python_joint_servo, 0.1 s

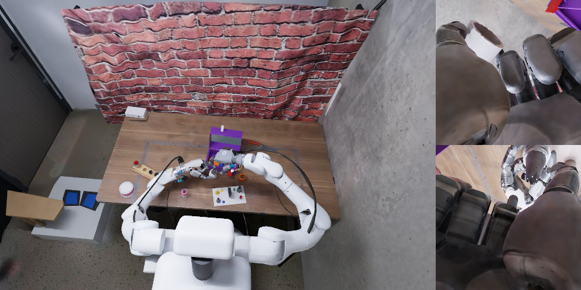R joints -21 -59 -33 -129 -18 14 46, 449 -14 281, 14 10 -98, -70 -69 -17, 57, tips -66 -131 235, -63 -198 236, -28 -144 134, -8 -148 132, 10 -153 129. L joints 34 35 43 -61 -17 -59 -28, 463 20 167, -37 -84 -39, 90 -43 8, 43, tips -70 140 220, -71 195 220, -32 146 134, -10 144 129, 6 152 117. Camera -191 -40 1440, 56 3 -83, 8 -100 2
right.servo_j([-0.373, -1.026, -0.583, -2.256, -0.316, 0.246, 0.796])
right.gripper.move(0.057)
right.move_thumb(-0.066, -0.131, 0.235)
right.move_index(-0.063, -0.198, 0.236)
right.move_middle(-0.028, -0.144, 0.134)
right.move_ring(-0.008, -0.148, 0.132)
right.move_little(0.010, -0.153, 0.129)
left.servo_j([0.588, 0.605, 0.746, -1.072, -0.304, -1.025, -0.486])
left.gripper.move(0.043)
left.move_thumb(-0.070, 0.140, 0.220)
left.move_index(-0.071, 0.195, 0.220)
left.move_middle(-0.032, 0.146, 0.134)
left.move_ring(-0.010, 0.144, 0.129)
left.move_little(0.006, 0.152, 0.117)

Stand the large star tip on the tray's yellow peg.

right.servo_j([-0.363, -1.001, -0.610, -2.247, -0.342, 0.253, 0.800])
right.gripper.move(0.060)
left.gripper.move(0.000)
